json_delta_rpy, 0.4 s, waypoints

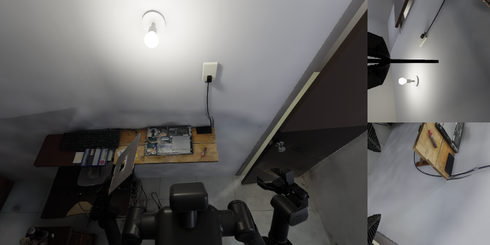R 273 -438 137, 74 34 -58, 41 -91 -1, 95. L 272 410 155, 63 -51 59, 10 80 59, 7. Camera -91 2 1206, 56 0 -83, -3 -100 -2

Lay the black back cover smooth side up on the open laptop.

{"left": {"position": {"x": 35.2, "y": -14.3, "z": 9.9}, "rotation": {"roll": 23.1, "pitch": -1.2, "yaw": 5.3}, "grip": 0.00}}
